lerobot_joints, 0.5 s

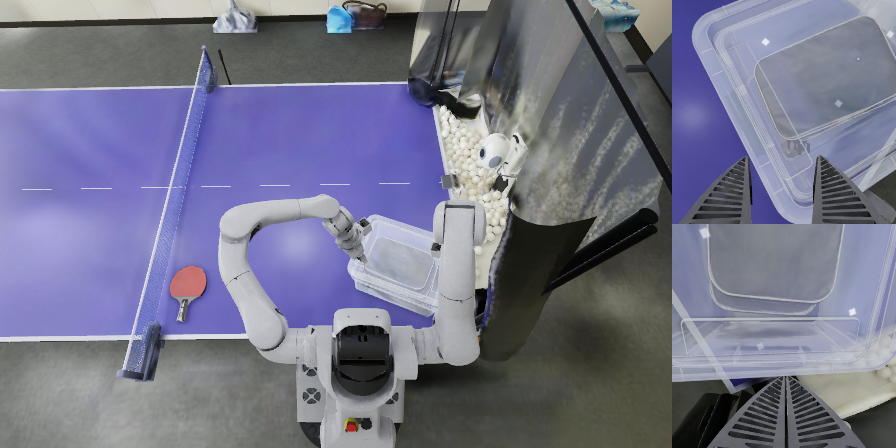R joints 100 8 162 -134 100 -1 15, 330 -403 228, 0 -25 -97, 93 -35 9, 0. L joints -54 34 108 -111 -145 54 41, 393 -22 231, 5 -22 -97, -76 -64 11, 74. Camera -145 45 1517, 47 1 -88, 0 -100 -2
{"right_j1.pos": 99.6, "right_j2.pos": 7.9, "right_j3.pos": 162.4, "right_j4.pos": -134.3, "right_j5.pos": 100.0, "right_j6.pos": -1.5, "right_j7.pos": 14.8, "right_grip.pos": 0, "left_j1.pos": -53.8, "left_j2.pos": 33.8, "left_j3.pos": 107.6, "left_j4.pos": -110.8, "left_j5.pos": -145.3, "left_j6.pos": 54.3, "left_j7.pos": 41.1, "left_grip.pos": 61}

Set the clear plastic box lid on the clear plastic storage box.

{"right_j1.pos": 98.7, "right_j2.pos": 7.0, "right_j3.pos": 161.7, "right_j4.pos": -134.6, "right_j5.pos": 99.8, "right_j6.pos": -1.2, "right_j7.pos": 13.7, "right_grip.pos": 0, "left_j1.pos": -52.6, "left_j2.pos": 32.5, "left_j3.pos": 106.9, "left_j4.pos": -110.6, "left_j5.pos": -145.0, "left_j6.pos": 53.0, "left_j7.pos": 40.4, "left_grip.pos": 60}
